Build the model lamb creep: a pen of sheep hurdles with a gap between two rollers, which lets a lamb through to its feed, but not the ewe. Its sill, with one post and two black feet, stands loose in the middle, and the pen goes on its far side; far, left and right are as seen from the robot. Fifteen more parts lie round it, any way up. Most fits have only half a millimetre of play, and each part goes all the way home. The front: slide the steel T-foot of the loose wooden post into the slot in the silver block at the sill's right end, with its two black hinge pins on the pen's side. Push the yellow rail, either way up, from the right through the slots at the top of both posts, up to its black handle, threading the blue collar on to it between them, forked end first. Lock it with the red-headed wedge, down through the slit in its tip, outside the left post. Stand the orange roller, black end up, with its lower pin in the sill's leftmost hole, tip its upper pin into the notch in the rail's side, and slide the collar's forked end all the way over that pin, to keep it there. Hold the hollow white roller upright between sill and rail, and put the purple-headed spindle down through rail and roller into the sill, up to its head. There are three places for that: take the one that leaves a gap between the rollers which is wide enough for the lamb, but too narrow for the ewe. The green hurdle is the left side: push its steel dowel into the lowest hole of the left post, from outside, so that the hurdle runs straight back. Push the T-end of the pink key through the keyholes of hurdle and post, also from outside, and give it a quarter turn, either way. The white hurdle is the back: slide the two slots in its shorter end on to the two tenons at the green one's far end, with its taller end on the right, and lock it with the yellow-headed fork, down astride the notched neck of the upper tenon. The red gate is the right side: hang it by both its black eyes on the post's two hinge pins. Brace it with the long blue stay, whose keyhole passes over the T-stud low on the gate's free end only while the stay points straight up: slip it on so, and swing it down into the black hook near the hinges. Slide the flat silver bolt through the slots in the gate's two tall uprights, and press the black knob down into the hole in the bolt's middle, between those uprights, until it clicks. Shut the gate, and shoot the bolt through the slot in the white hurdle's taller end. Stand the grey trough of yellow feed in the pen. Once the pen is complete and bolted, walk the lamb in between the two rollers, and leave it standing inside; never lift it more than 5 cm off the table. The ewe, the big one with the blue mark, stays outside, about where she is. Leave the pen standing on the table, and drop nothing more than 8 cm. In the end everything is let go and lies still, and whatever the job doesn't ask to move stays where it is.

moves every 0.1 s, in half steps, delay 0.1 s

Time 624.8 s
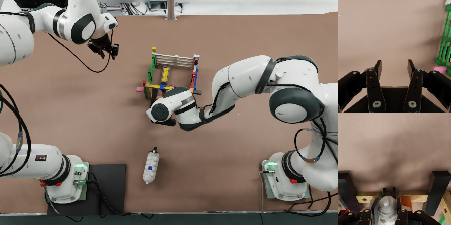C570 R496755359509586550402501517032e583624313 L422708398499600500599501485050e379595296

R496502496
R498502496
R500502496
R500502496
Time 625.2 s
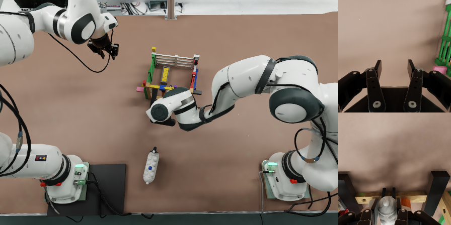C570 R495755359509586549402501517032e583625313 L422708398499600500599501485050e379595296

hold
R500502496500500498520 L516498494
R500502496500500498520 L532498490
R502502496500500498520 L566504479496500500500
R502500498500500500515 L594512471
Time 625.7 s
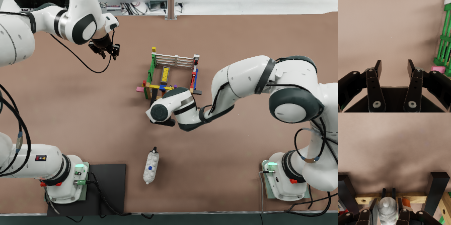C570 R495755358509587549401501517043e583625313 L424708397499600500599501485050e380595296

R500480502 L630534463492500500500
R498462504 L658558462488500500500
R498452498 L674582460484500500500
R502446490 L682600462482500500500
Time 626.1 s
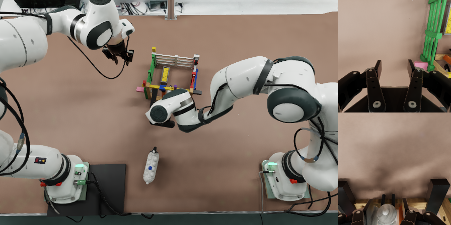C570 R494757357509587548401501517052e582626314 L442711389498600498599502485050e383597299

R508432484 L678606468482500500500
R514422478 L672608470482500500500
R524400470502506498500 L656598475484500500500
R536380464502508498500 L644588477486500500500
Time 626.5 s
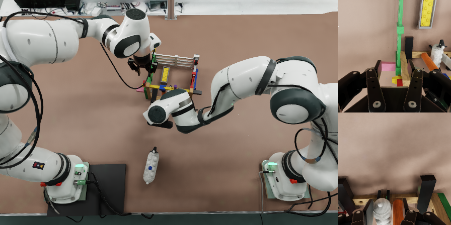C570 R491751355507587549402499517052e583623312 L468725381497600491599502485050e392605312

R564352473502514502500 L634580479488500500500
R588330483500522508500 L628574481490500500500
R618324503500530514500 L610568483492500502500
R640328519498538516500 L594566487492500502500
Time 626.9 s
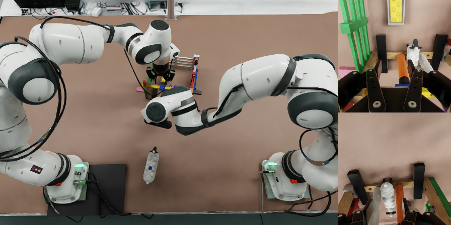C570 R493734351508588547404494526052e590613306 L487736376497599486599501485050e402616321

R660342530498548522500 L562564493
R670358534496556528500 L538562498
R674378536496566534500 L516546504
R678394538496572536500 L508530508
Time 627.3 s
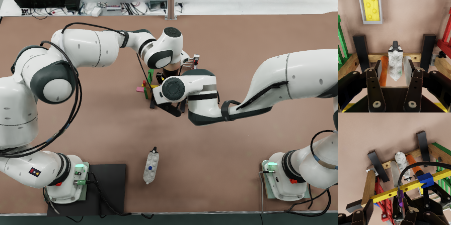C570 R510712356509591541415486550052e606599295 L497743373496598483599501484050e408624325

R674412540498578538500 L506516510
R670424538498580538500 L506510508
R662436538498584538500 L506510506
R658444536496584536500 L506512504
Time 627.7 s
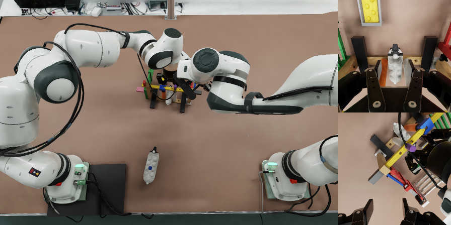C570 R532700363508594534443476579052e620592281 L497745374496598482599501485050e409626326

R652450535496584536500 L506512502
R648456533496584534500 L506510502
R646460533496586532500 L506508502
R644462531494586530500 L504504502
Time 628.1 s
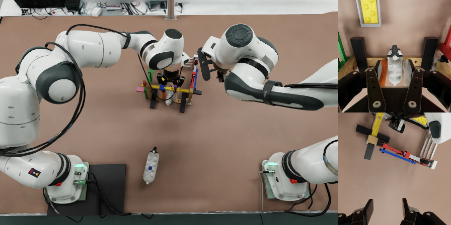C570 R553694371507596527485474596052e627590272 L497746374496598483599502485050e410626326

R644464527494588528500
R644466525492588526500
R644466525492588526500
R642468523490588524500
